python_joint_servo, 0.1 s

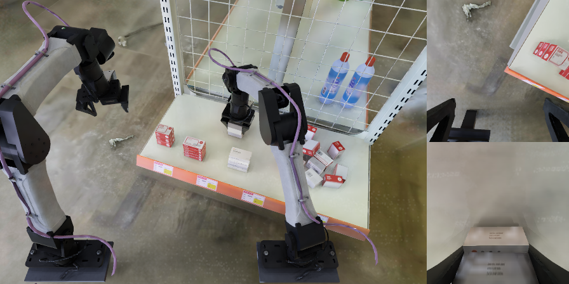R joints 18 139 116 -68 0 40, 439 -167 23, -3 0 -100, -38 -93 1, 52. L joints -13 109 109 -86 0 -22, 360 225 204, 8 -2 -100, 15 -99 3, 89. Camera -196 -80 789, 60 0 -80, 0 -100 0
right.servo_j([0.316, 2.427, 2.020, -1.189, -0.005, 0.701])
right.gripper.move(0.052)
left.servo_j([-0.234, 1.899, 1.906, -1.496, 0.005, -0.380])
left.gripper.move(0.089)

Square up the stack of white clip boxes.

right.servo_j([0.316, 2.420, 2.008, -1.164, -0.005, 0.638])
right.gripper.move(0.089)
